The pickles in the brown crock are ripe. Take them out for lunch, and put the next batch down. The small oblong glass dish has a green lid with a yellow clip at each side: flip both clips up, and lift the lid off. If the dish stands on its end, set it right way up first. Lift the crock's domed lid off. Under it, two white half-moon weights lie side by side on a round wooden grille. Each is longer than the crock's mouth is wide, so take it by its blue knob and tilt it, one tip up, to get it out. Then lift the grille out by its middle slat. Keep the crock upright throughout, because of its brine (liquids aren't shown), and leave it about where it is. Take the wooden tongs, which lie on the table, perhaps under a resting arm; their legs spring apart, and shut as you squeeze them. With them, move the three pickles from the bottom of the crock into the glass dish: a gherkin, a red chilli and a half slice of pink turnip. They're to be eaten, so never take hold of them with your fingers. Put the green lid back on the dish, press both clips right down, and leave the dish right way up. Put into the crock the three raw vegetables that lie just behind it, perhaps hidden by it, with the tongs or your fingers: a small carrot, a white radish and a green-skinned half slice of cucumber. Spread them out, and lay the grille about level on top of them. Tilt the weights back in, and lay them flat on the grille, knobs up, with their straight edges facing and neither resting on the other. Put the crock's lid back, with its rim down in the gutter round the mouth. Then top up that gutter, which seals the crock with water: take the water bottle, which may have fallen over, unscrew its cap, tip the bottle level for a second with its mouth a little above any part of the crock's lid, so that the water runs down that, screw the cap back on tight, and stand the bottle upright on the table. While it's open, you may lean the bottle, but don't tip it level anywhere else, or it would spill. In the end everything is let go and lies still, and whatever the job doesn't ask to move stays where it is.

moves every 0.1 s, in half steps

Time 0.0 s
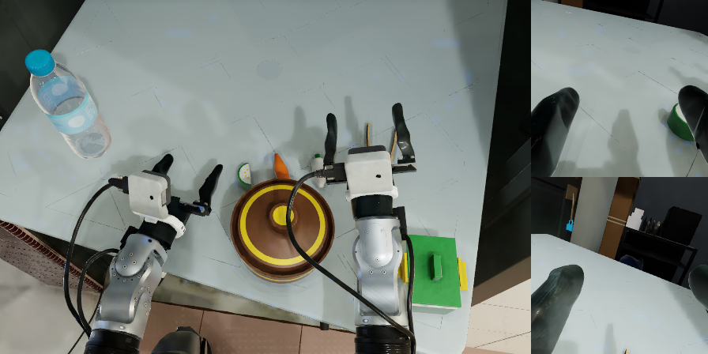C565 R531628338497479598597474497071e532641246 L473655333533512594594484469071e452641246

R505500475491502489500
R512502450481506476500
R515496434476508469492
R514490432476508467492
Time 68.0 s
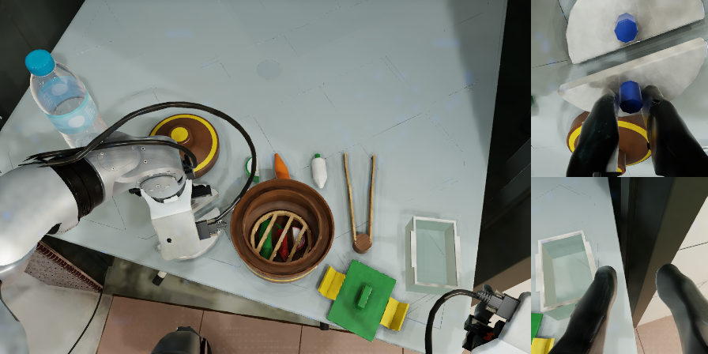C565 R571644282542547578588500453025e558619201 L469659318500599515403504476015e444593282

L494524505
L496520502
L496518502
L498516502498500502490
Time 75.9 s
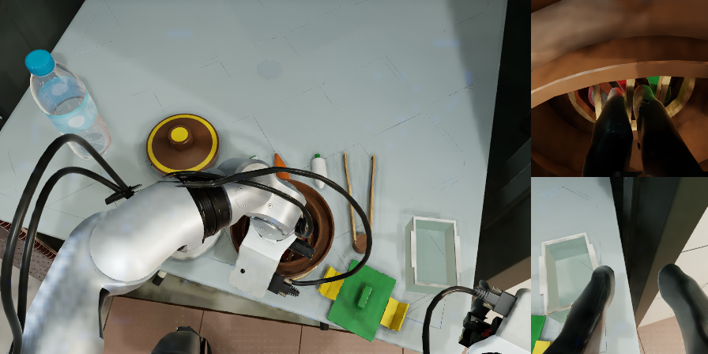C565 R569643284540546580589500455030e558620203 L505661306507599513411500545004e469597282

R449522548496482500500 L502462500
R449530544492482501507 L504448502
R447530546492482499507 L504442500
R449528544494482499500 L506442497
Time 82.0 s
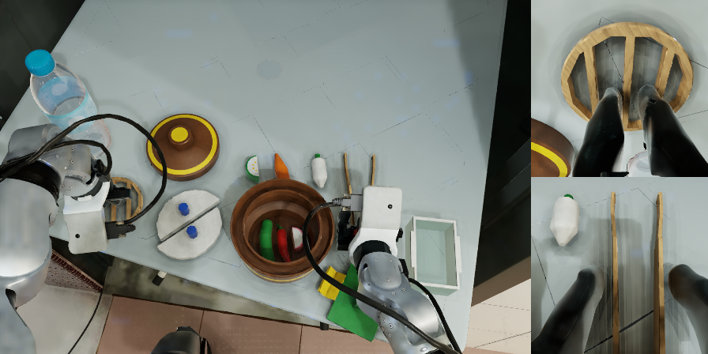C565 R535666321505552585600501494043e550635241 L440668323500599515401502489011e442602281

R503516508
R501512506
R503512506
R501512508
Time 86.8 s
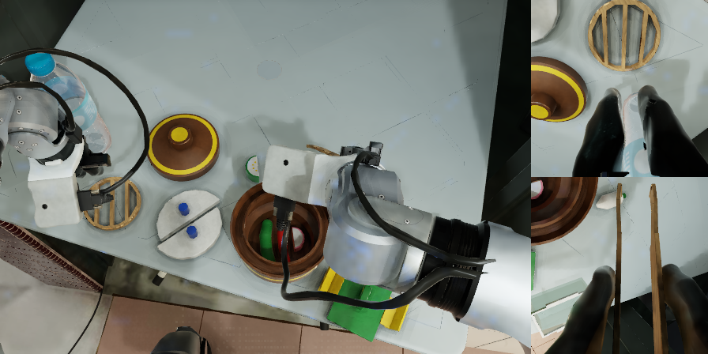C565 R524624314509581558512442580027e548576264 L440643323500599515401502489011e437588280

R477484507493462475500
R475484507493460475500
R475482507493460477500
R477482507494460479500
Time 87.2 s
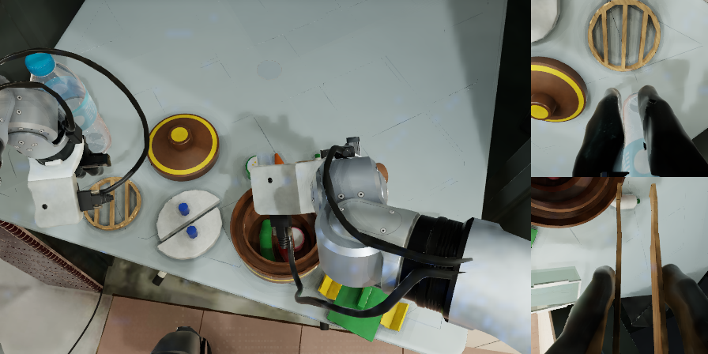C565 R521624313509585552485450585027e545571263 L440643323500599515401502489011e437588280

R477482507494458479500
R474482505494458479500
R474482505494456479500
R474482505492456481500
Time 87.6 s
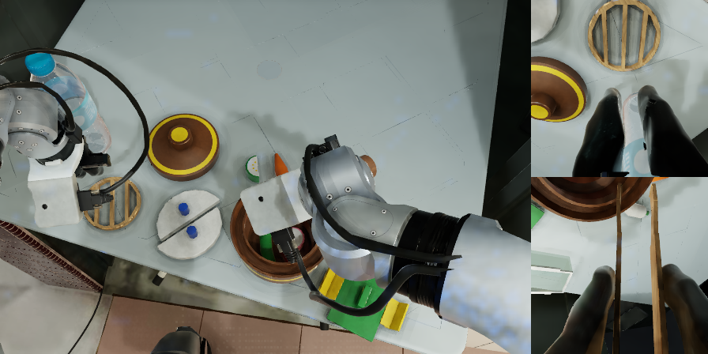C565 R519624312509588547462459583027e543569263 L440643323500599515401502489011e437588280

R477480507492456481500
R477480507492456479500
R476480505494456479500
R476480505494456481500
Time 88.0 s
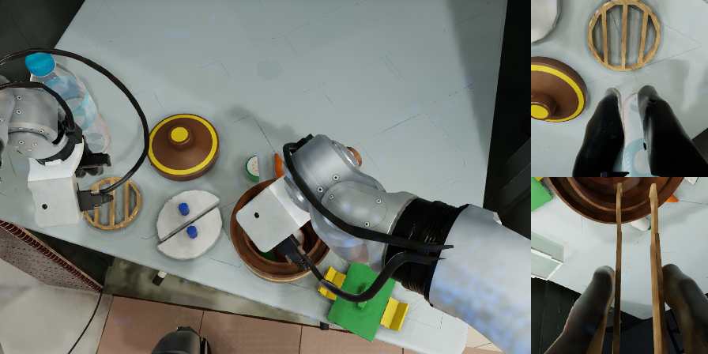C565 R516625311509591540436475573027e541568263 L440643323500599515401502489011e437588280

R478480504492456483500 Le502490500
R476478505492456483500 Le502490500
R476480503492456483500
R478482503492454485500
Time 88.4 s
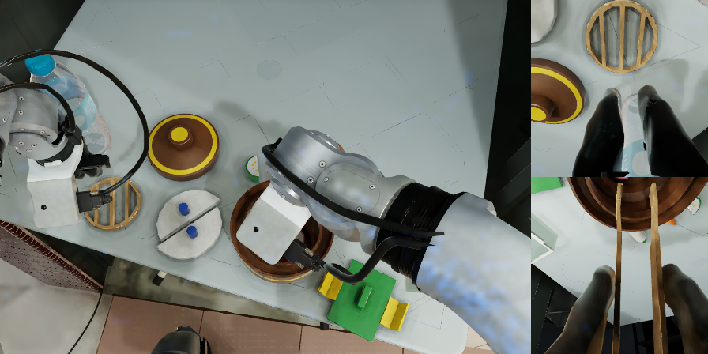C565 R513624310510593535420487559027e539568264 L440643323499599515401501489011e437587280

R478482503490454485500
R478480501490454487500
R476480501490454487500
R478480501491454489500
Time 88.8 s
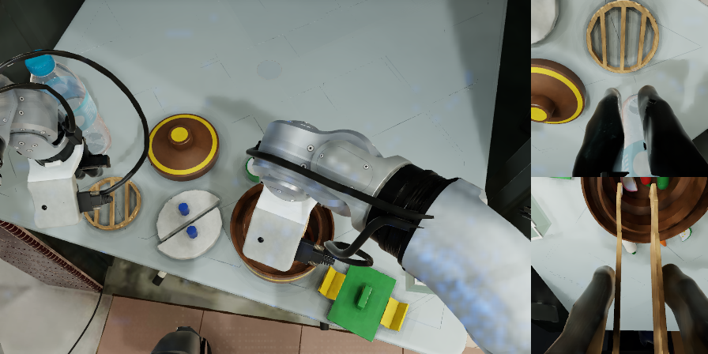C565 R510624309510596528406500534027e537569266 L440643323500599515401501489011e437587280

R478482501491454489500
R480480500491454489500
R480480500491454489500
R480480500491454489500
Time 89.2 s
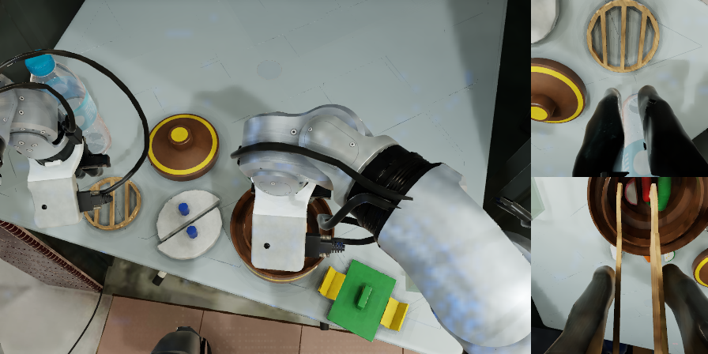C565 R507624307510597521401509508027e533571268 L440643323500599515401501489011e437587280

R482480500489454489500
R482480500489454489500
R488480501495470494500
R490480503500486500500
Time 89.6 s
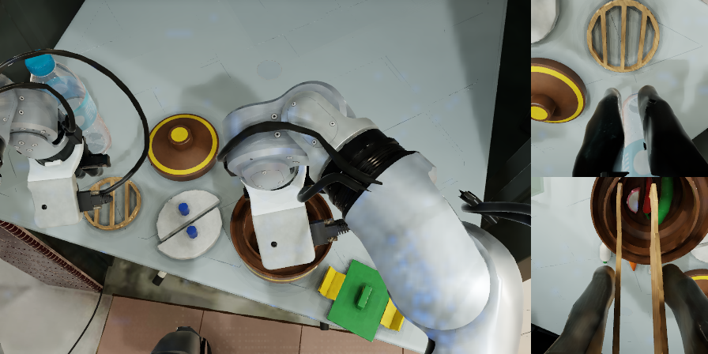C565 R505624307513598517402515486027e528574271 L440643323500599515401501489011e437587280

R494482505504496502500
R494482505
R494484503
R494484503
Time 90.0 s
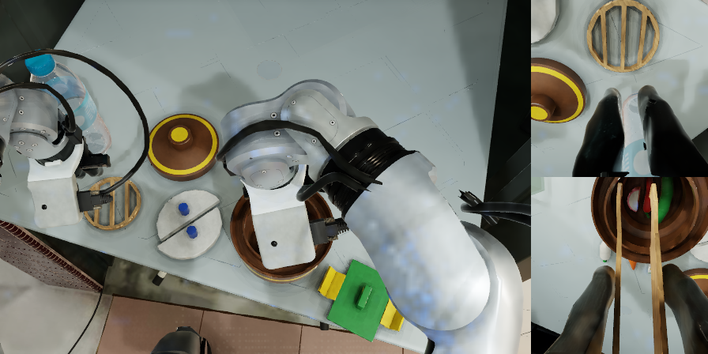C565 R505624307513598517402516485027e528573271 L440643323500599515401501489011e437587280

R496486504
R498490504
R498494502
hold
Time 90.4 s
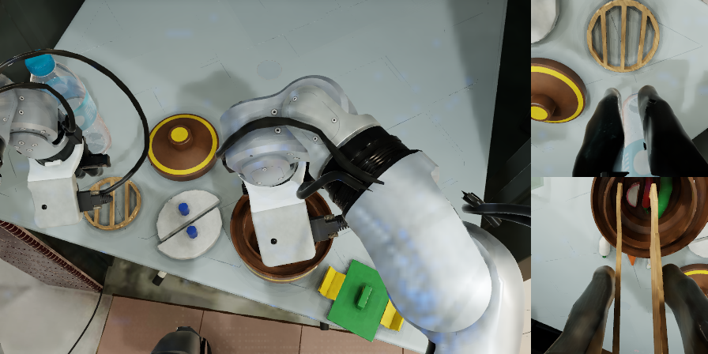C565 R505622308512598518402515485027e528573270 L440643323500599515401501489011e437587280

hold
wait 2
R500500500510500503500
R500500502523500503500
R502500504532500500500
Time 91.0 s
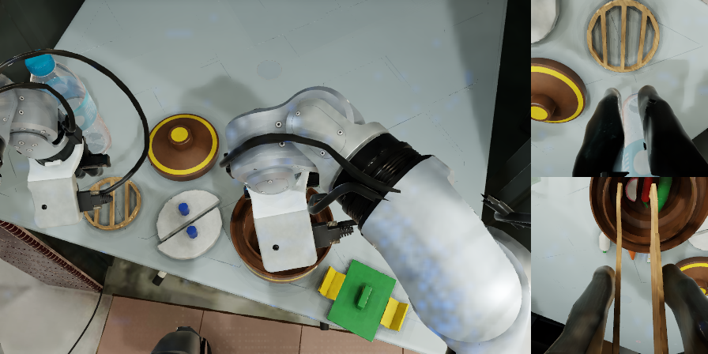C565 R505621307510597523402513486027e530571269 L440643323500599515401501489011e437587280

R498504502532500500500
R496502502532500502500
R496502502534500502500
R500530504524500501500
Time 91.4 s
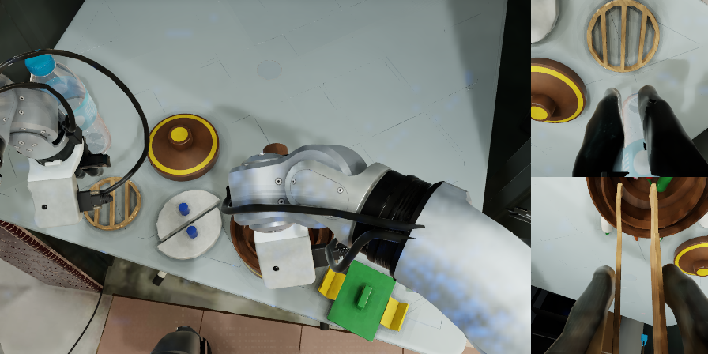C565 R505622307509590543401514490027e536569266 L440643323500599515401501489011e437587280

R502560504512498501500
R505570506
R513566511
R516558512
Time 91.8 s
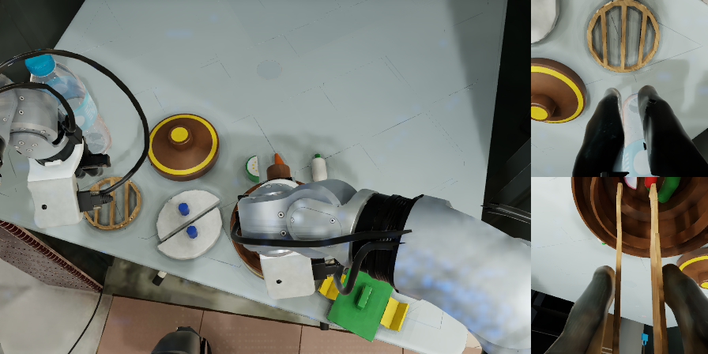C565 R506633308508589545401513491027e538573268 L440643323500599515401501489011e437587280

R517552510
R513540509
R507534505
R502530504
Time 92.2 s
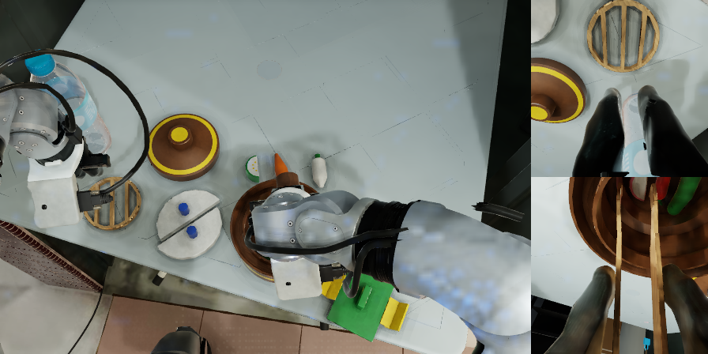C565 R508640309508589545401513491027e539577270 L440643323500599515401501489011e437587280

R500528502
R500524502
R500520500
R498520500
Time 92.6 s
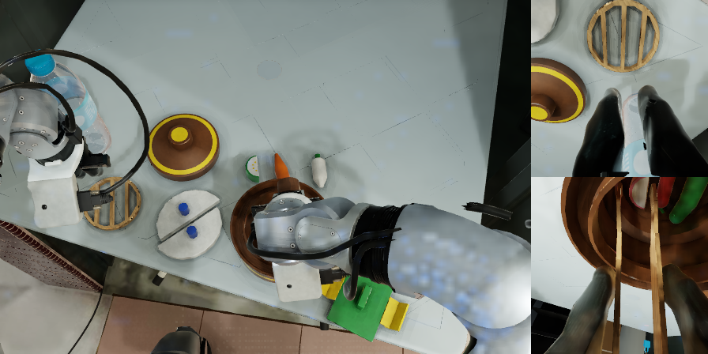C565 R509644309508589545401514491027e539579271 L440643323500599515401501489011e437587280

R498516500e503518506
R496514500
R496510502
R496504502502498498473
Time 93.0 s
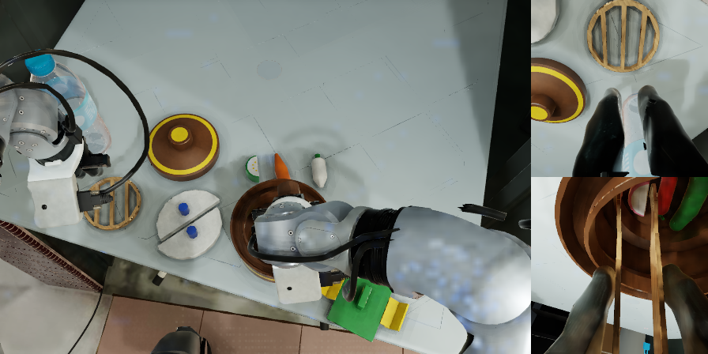C565 R509646309508589545401514491026e539581271 L440643323500599515401501489011e437587280

R496504500502498498473
R496502500502498500477
R496502500500498500477
R496504498500498500477
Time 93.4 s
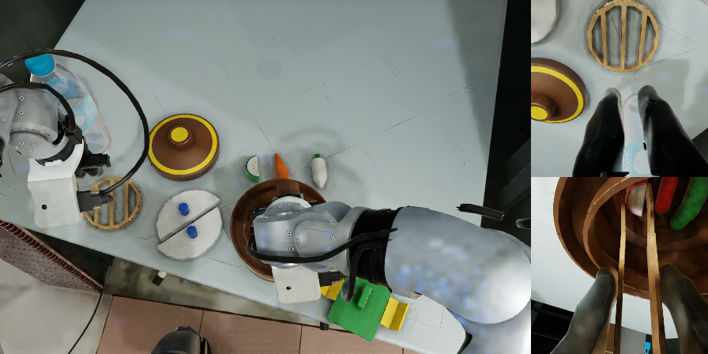C565 R509646309509589546401514491024e539581271 L440643323500599515401501489011e437587280

R496504498
hold
hold
hold
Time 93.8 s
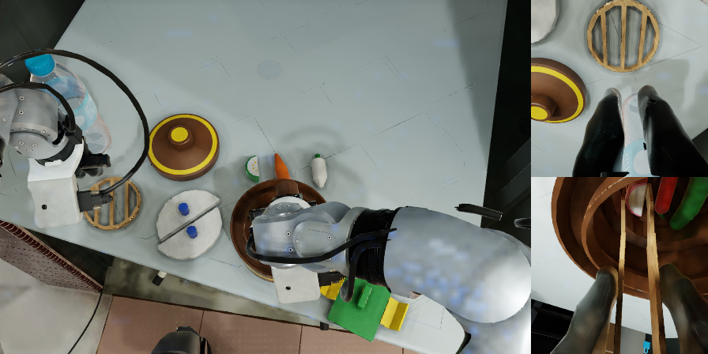C565 R509646310509588546401515491024e539581271 L440643323500599515401501489011e437587280

hold
R494466497
R487432495
R475400493
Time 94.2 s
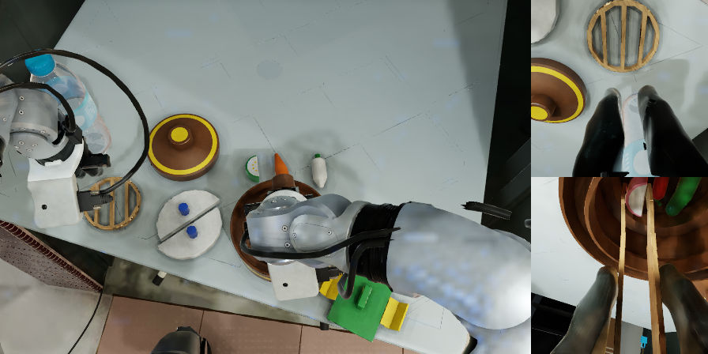C565 R507639309509588547402515490024e538577270 L440643323500599515401501489011e437587280

R467390492
R491394489496504502490
R517404486494506505490
R551442484491508507490
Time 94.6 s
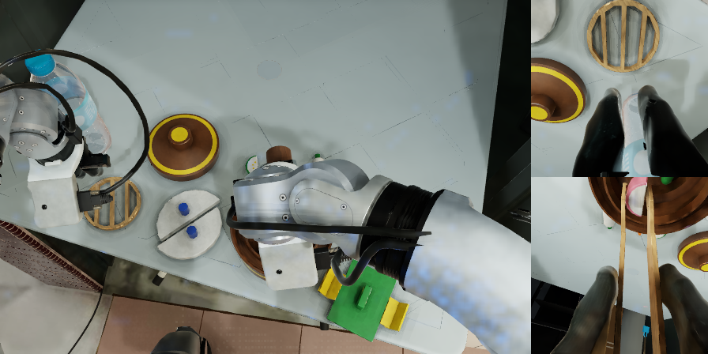C565 R507621308509589546401514492024e539569265 L440643323500599515401501489011e437587280

R569476484491508507490
R579496483491510507490
R551502488494504503490
R551502488494504503490
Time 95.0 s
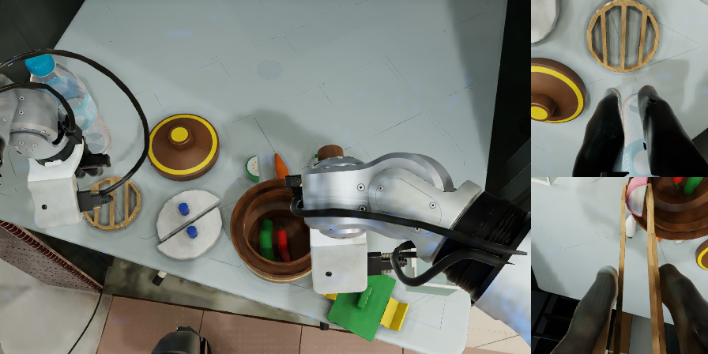C565 R518619305507591541400509496024e548569259 L440643323500599515401501489011e437587280

R563500489492506503490
R583500484491510505490
R553502490494506503490e532518480
R555502490494506503490e530520480
